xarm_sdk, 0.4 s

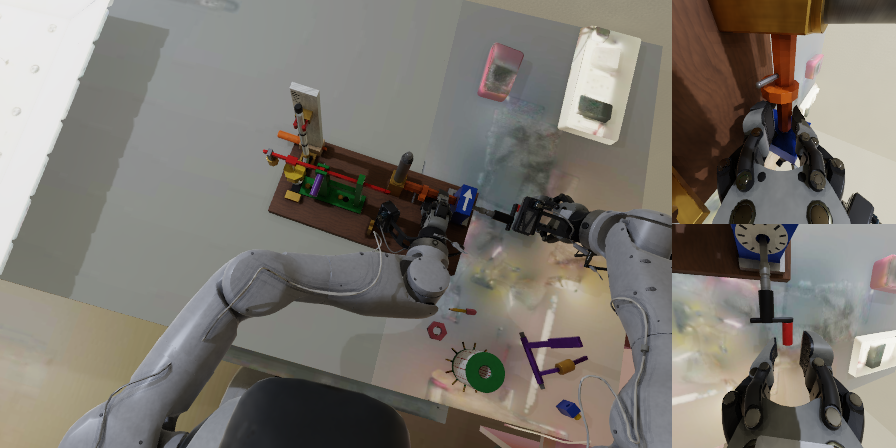R 569 -338 105, 32 45 -84, 94 -6 32, 31. L 558 -148 76, 87 -6 -48, 48 -4 88, 19. Camera 242 4 1031, 21 6 -98, 26 -97 0
right.set_servo_cartesian([569.4, -338.2, 104.9, 158.8, -26.1, 96.0])
right.set_gripper_position(219)
left.set_servo_cartesian([557.8, -147.8, 75.6, 118.9, -0.1, 85.8])
left.set_gripper_position(132)

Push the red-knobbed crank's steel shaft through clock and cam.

right.set_servo_cartesian([574.9, -338.9, 87.3, 158.7, -27.8, 96.6])
right.set_gripper_position(231)
left.set_servo_cartesian([557.7, -147.8, 75.5, 118.9, -0.1, 85.8])
left.set_gripper_position(0)
